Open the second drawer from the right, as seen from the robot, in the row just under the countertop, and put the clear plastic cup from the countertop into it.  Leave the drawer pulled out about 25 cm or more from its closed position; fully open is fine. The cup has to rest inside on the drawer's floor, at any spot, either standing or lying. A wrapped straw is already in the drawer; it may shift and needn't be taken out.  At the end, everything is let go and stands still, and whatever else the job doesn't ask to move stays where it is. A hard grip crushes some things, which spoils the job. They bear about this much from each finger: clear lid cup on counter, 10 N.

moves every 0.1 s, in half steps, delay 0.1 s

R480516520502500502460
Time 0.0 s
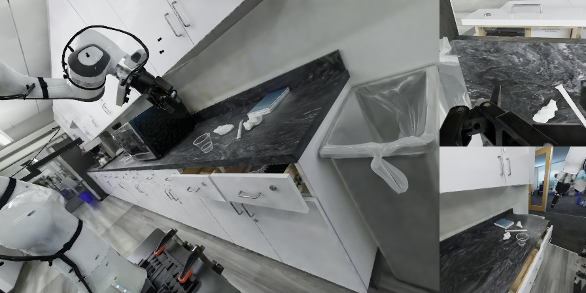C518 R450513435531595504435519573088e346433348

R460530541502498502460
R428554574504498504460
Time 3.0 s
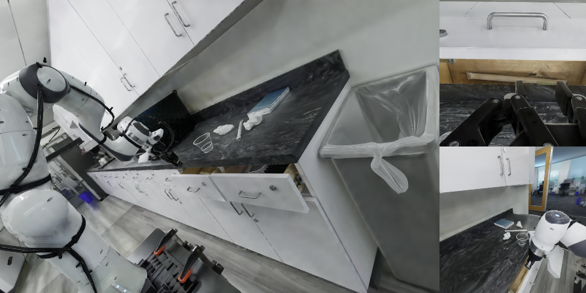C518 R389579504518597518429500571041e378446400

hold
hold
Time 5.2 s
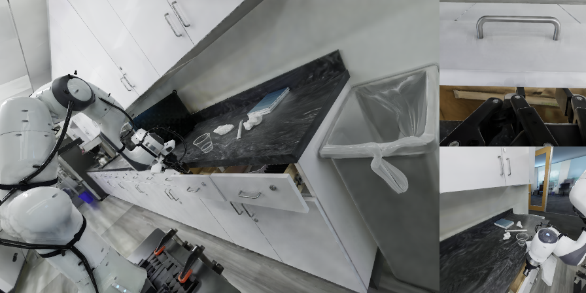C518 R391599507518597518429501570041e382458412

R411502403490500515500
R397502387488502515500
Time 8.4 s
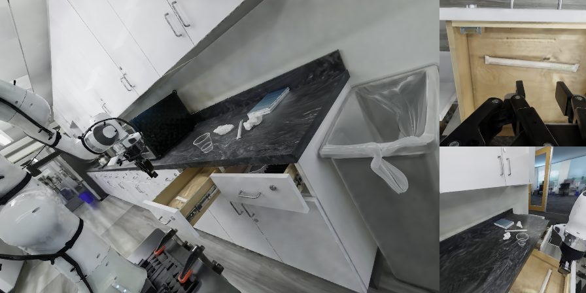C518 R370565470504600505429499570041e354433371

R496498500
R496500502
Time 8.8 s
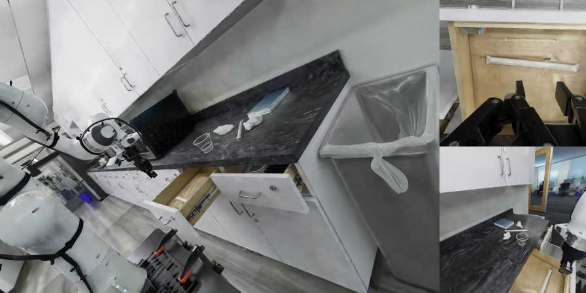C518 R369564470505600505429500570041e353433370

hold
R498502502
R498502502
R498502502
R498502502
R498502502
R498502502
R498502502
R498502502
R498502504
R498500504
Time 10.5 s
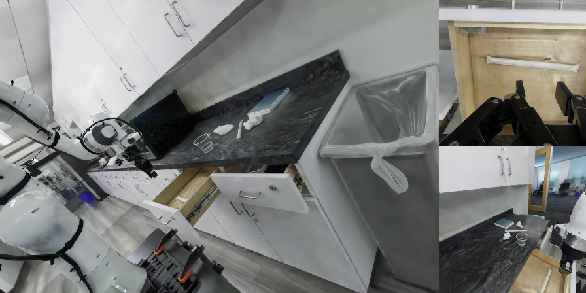C518 R370564470506600504429501570041e354433371

R608452583474502479500
R624454601469504477500
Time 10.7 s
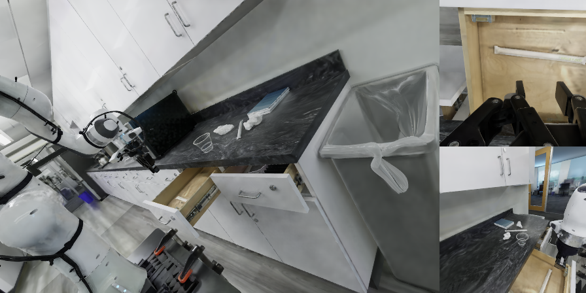C518 R376560474511599500429508570041e357433373

R629460611468504479500
R633476616466506480500
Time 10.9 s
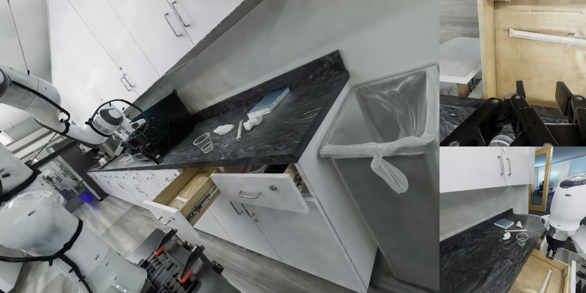C518 R385555479519598492430519569041e364435379

R632490620466506480500
R630510623466504480500
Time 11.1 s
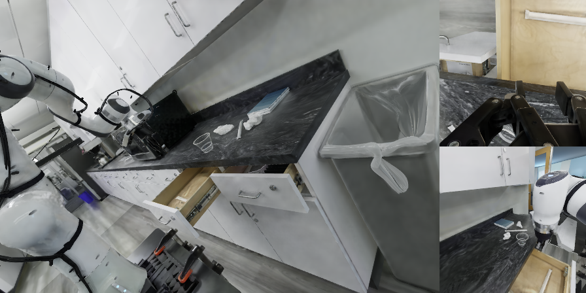C518 R396551486524596484432528568041e373439387

R626522625465504478500
R611532615470504479500
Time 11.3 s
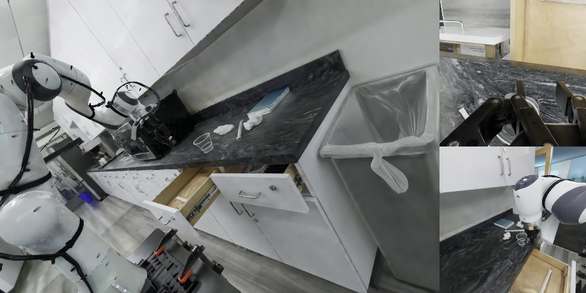C518 R404549492528594479434535566041e379443394

R596536606474502483500
R572534587478500486500
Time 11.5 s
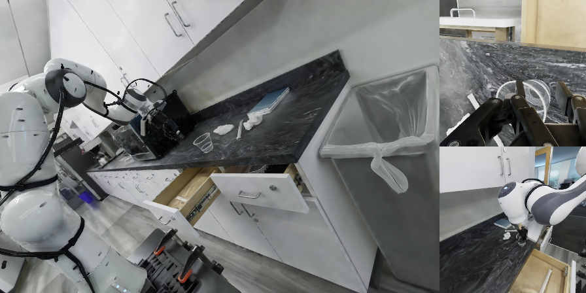C518 R414550499533590471437543564041e384452404

R556526570483498490500
R531516549489498491500
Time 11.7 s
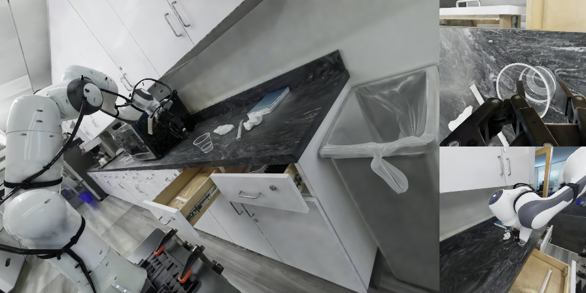C518 R421553505535587465440550562041e386462414

R514508535493496495500
R504504522495496494500
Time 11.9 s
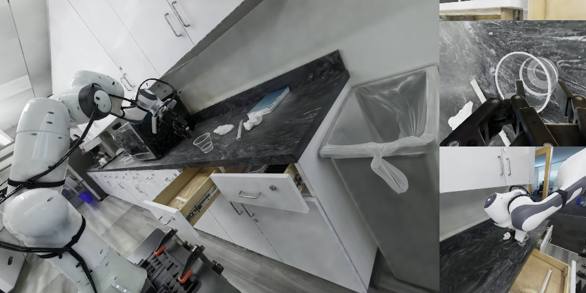C518 R424554508536586463441551562041e387468418

R500500516495494494500
R499500512495494494500
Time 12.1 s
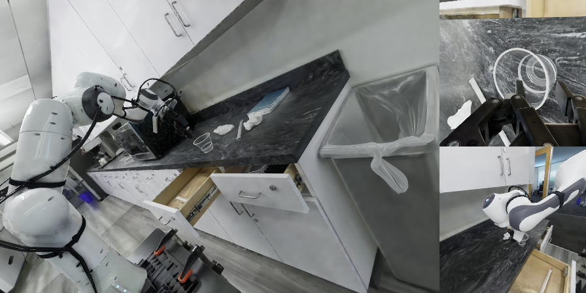C518 R424554509535586463441551562041e387469419

R499504510495494494500
R499506508495494494500
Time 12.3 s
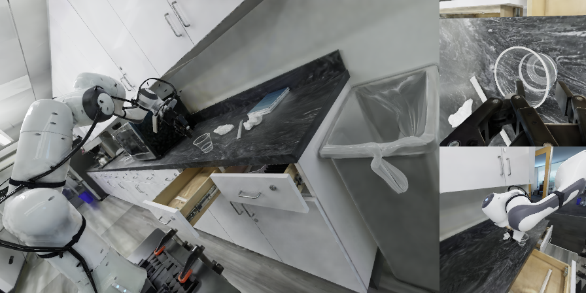C518 R425554510536585463441552561041e386470420

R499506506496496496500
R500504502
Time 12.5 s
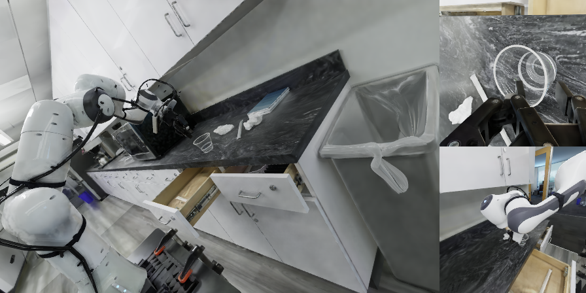C518 R424554510538584462441554560041e385470421

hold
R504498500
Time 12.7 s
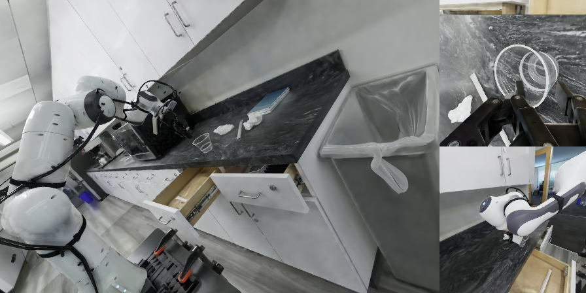C518 R424555511539584462441555559041e385471421

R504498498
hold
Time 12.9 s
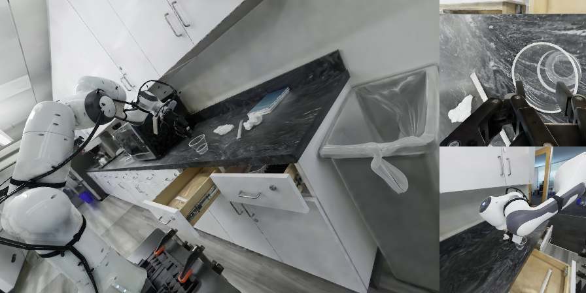C518 R424555511539584462441555559041e385472422

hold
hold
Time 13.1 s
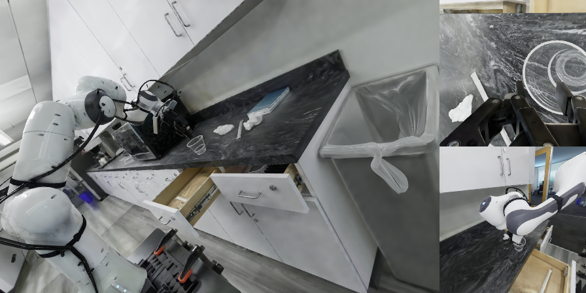C518 R425555511539584462441555559041e385472422

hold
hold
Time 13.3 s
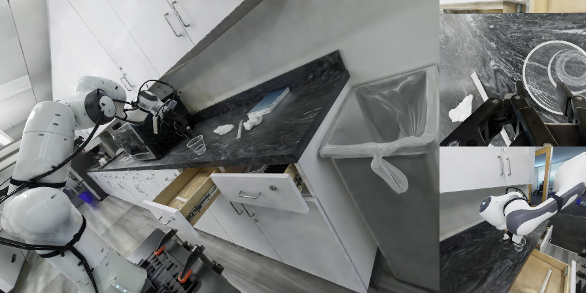C518 R425555511539584462441555559041e385472422

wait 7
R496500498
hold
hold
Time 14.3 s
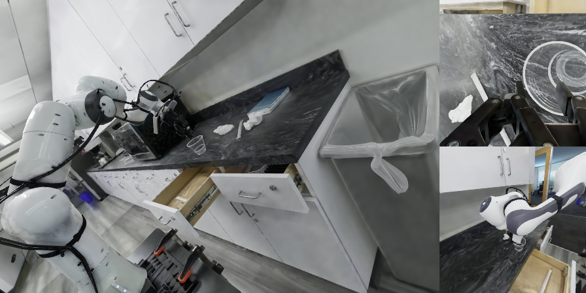C518 R425555511539584461440555559041e385472421

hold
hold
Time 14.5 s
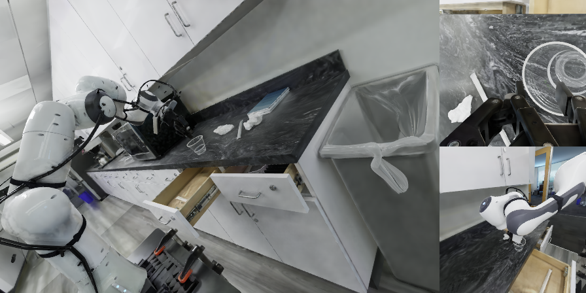C518 R424555511539584462440555559041e385472421

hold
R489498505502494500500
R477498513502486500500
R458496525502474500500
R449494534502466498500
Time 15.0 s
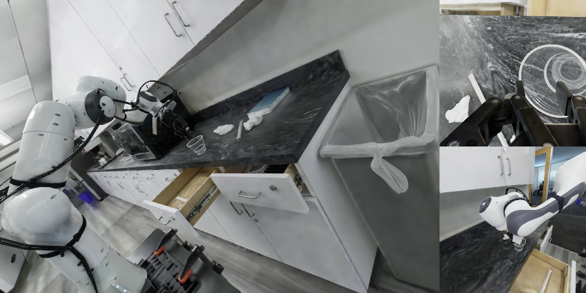C518 R422555511538584462438554557041e385471421

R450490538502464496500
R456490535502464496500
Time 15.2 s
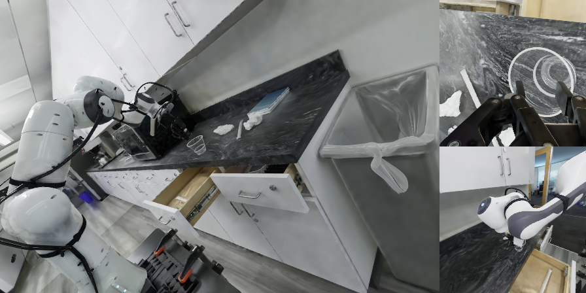C518 R418555513540585465434553553041e384470421

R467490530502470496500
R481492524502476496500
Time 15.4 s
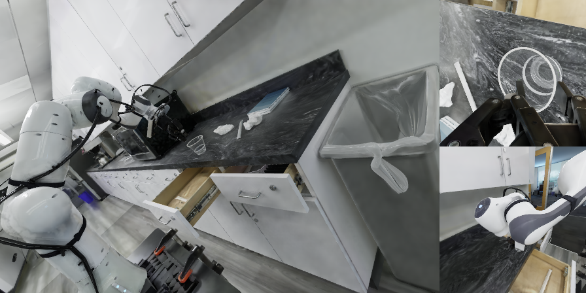C518 R414555515542585468431553549041e382469421

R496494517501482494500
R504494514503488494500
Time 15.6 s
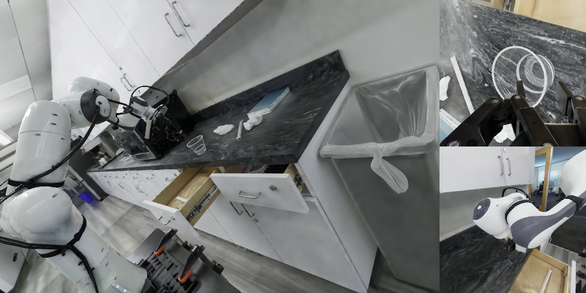C518 R411555517544585470428553544041e381469421

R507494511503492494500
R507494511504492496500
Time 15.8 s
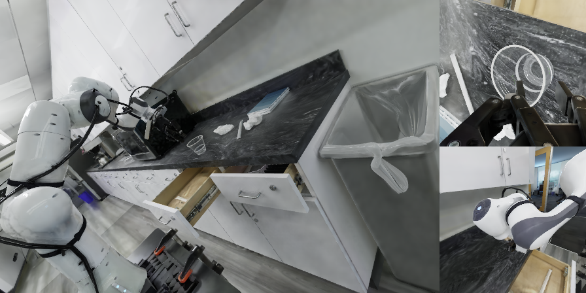C518 R411555517544585471427553543041e381468421

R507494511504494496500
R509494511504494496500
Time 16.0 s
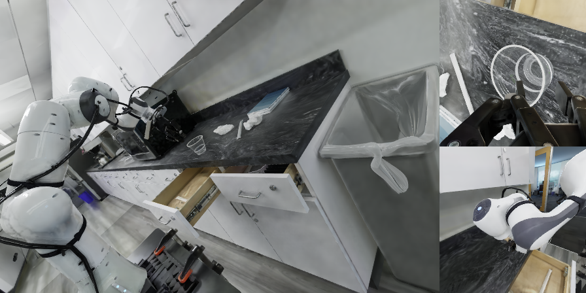C518 R411555517545585471427553543041e381468421

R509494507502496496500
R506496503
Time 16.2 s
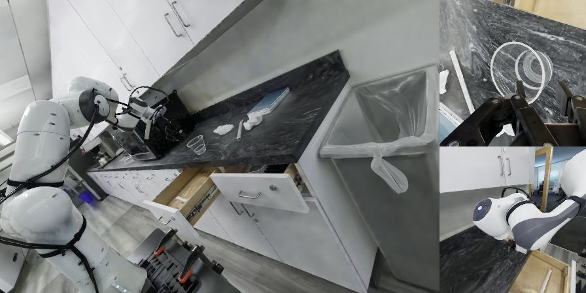C518 R411554518546585473427553543041e381468420

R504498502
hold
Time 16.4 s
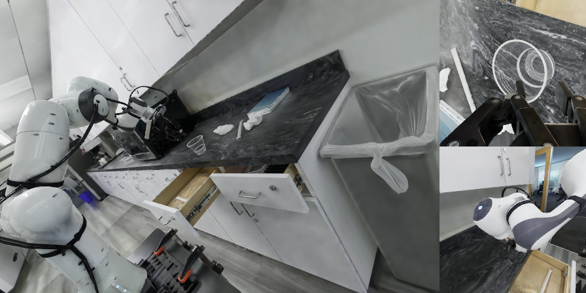C518 R412554518546584473427554542041e381467420

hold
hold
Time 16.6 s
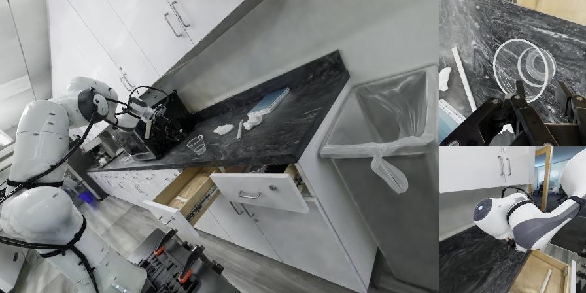C518 R412554518547584473427554542041e380467420

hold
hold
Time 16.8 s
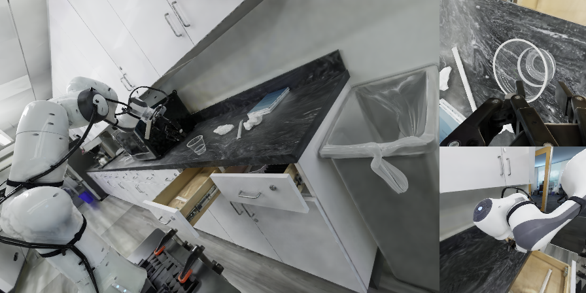C518 R412554518547584473427554542041e380467420

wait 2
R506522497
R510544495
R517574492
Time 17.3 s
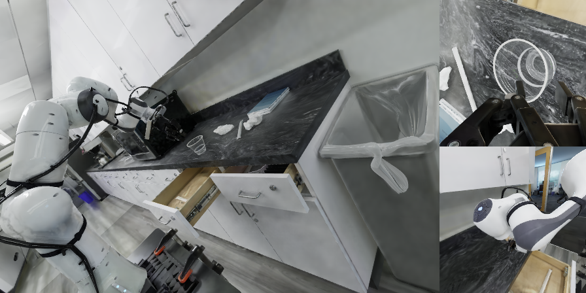C518 R412555518547584473427554542041e380467420

R521596488
R519602490
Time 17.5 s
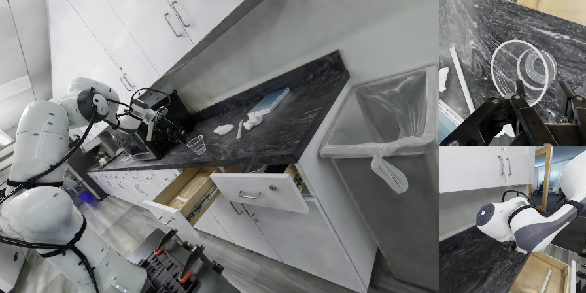C518 R414559517548584473427555541041e381468421

R517600490
R511580495
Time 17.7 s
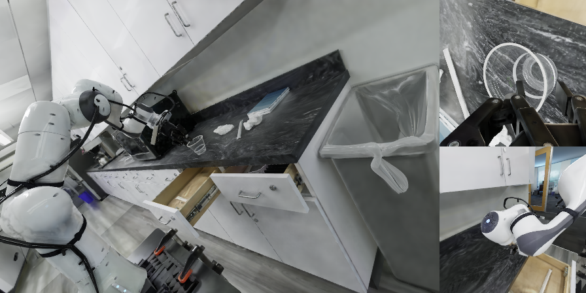C518 R415566516548583473427555540041e382469421

R508562497
R504538502
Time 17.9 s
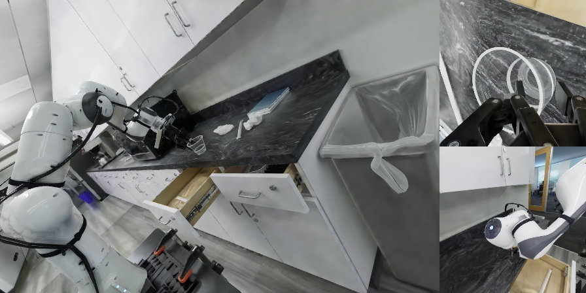C518 R416571515548583473427555540041e383471422

R500522504
R498514504
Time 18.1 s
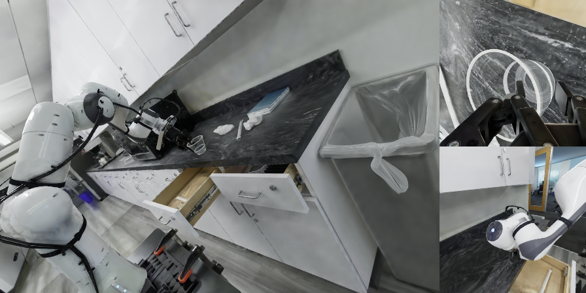C518 R417573515548583473427555540041e383472422

R498512504
R498512504
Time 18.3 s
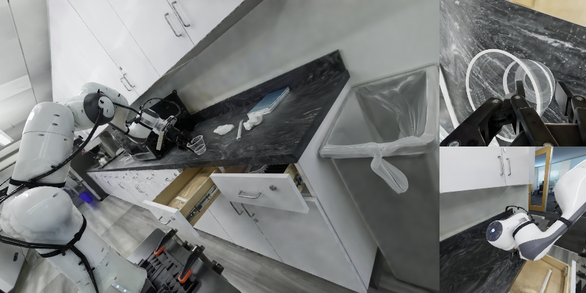C518 R417573515548583473427555540041e383472422

R498512504
R496512502
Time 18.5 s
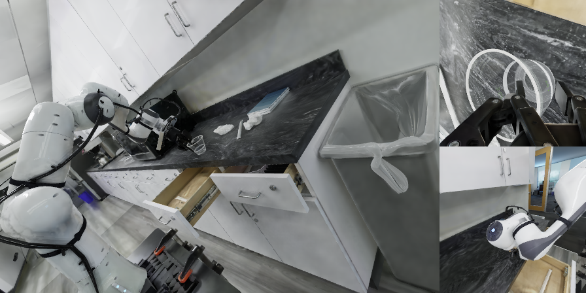C518 R417574515548583473427555541041e383472422

R496510502
R496504502
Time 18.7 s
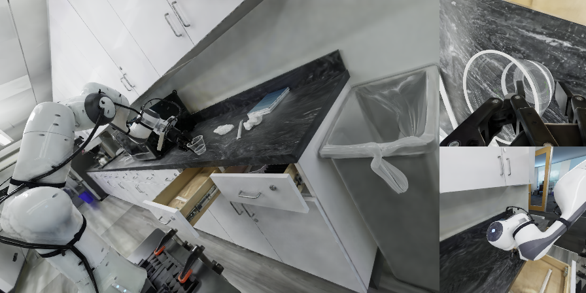C518 R417575515547584473427555542041e384472422

hold
R498498502
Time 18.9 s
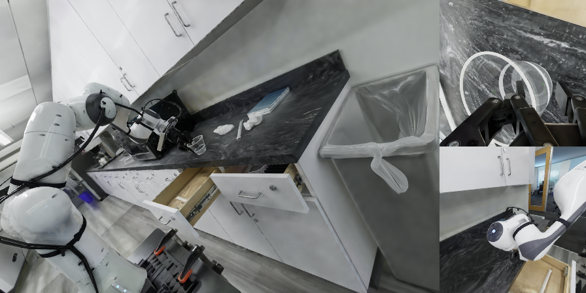C518 R417575515547584473427554542041e384473422

R500496502
hold
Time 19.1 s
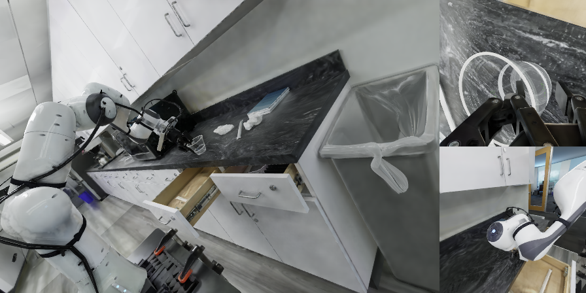C518 R417575515547584473427554542041e384473422

hold
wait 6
R500500500500500500467
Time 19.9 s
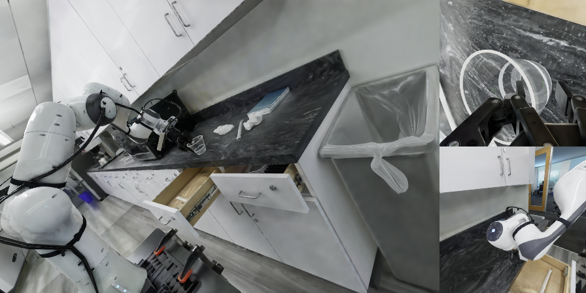C518 R417575515547584473427554542041e384473422

R500500500500500500467
R500500500500500500470
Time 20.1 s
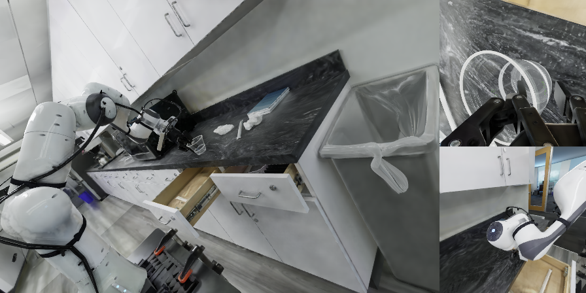C518 R417575515547584473427554542038e384473422

R500500500500500500480
R500500500500500500491
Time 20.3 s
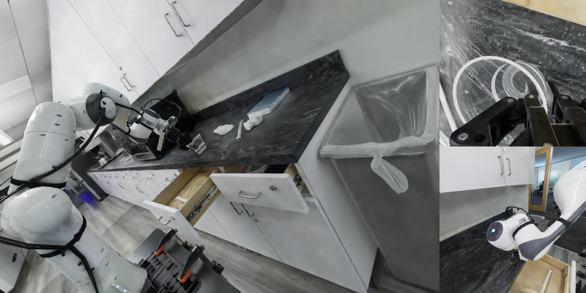C518 R417575515547584473427554542013e384473422

hold
hold
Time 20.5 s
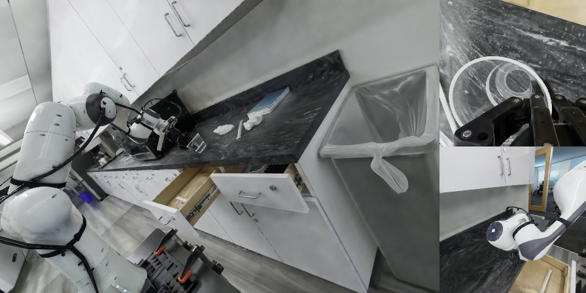C518 R417575515547584473427554542008e384473422

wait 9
R504496498
R508490495
R511476491
R513460489
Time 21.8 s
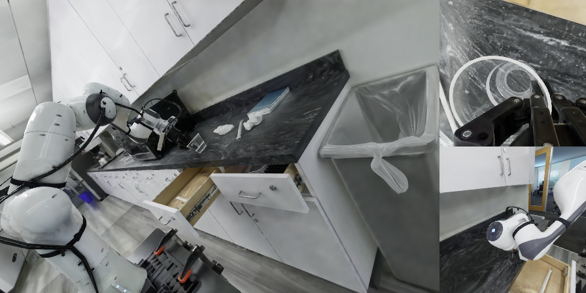C518 R417575515547584473427554542008e384473422

R506434485
R498412482
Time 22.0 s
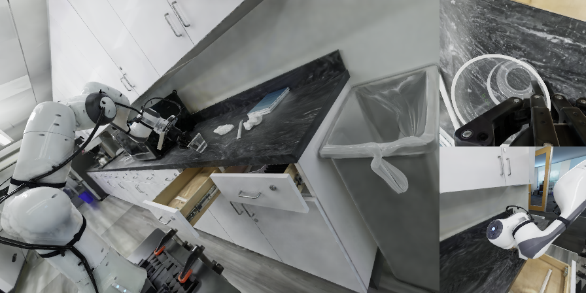C518 R418573516547584474428554543008e384472422

R489408477
R485414473
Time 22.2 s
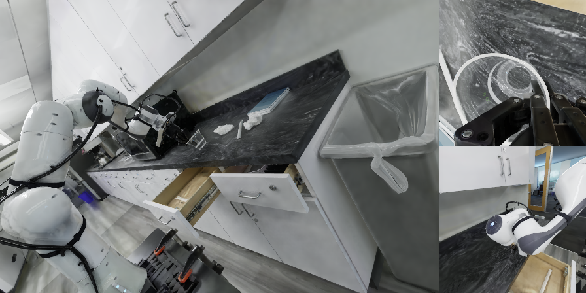C518 R419568516548584475428554543008e384470421

R485442473
R487470473494498503500
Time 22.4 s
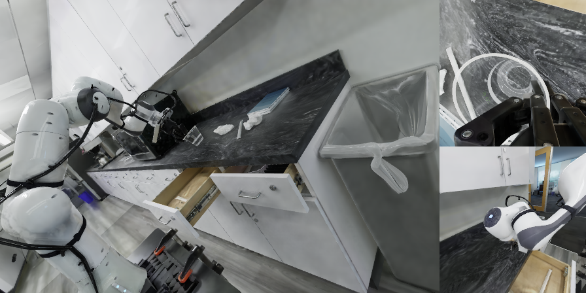C518 R419561516548584475428554544008e383467419

R489490475494498503500
R489500475494498503500
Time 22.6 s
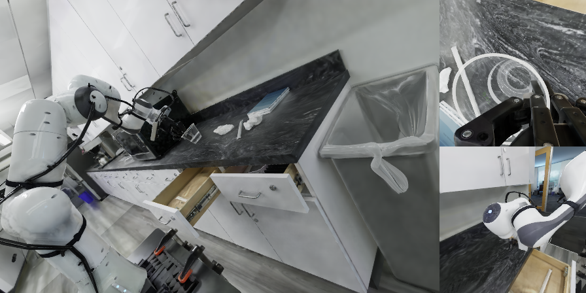C518 R418559516548584475428554544008e382466418

R489500475494500503500
R491498477494500503500
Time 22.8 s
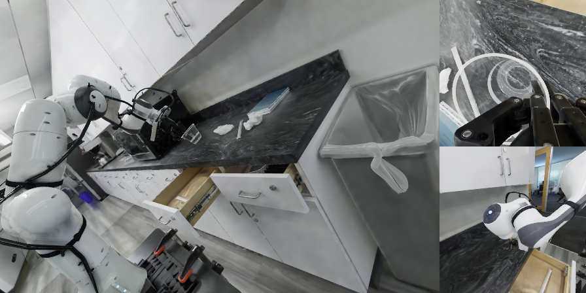C518 R418559516548584475428554543008e382466418

R492494481
R495492487
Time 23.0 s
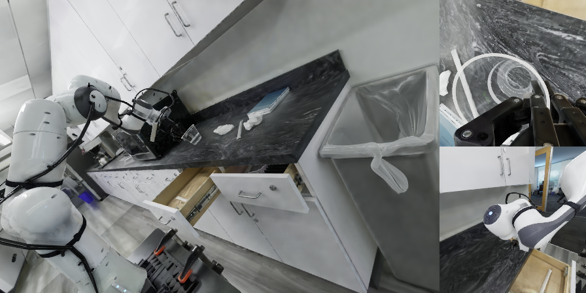C518 R418560514548584474428554542008e382466418

R497492490
R499496494
